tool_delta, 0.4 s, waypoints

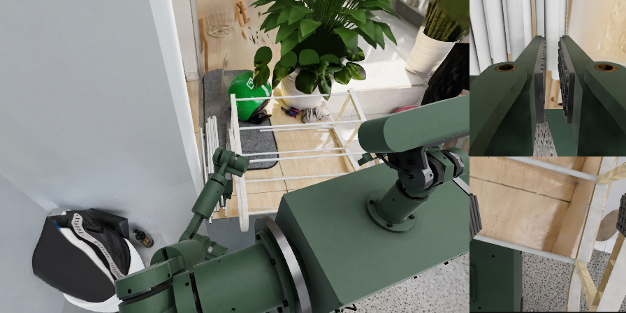R 548 810 634, -11 95 29, 94 0 35, 85. L -54 1018 550, 0 100 0, 99 0 11, 8. Camera 1046, 0 78 63, 100 0 0

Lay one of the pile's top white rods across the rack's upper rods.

L498500344500515500492
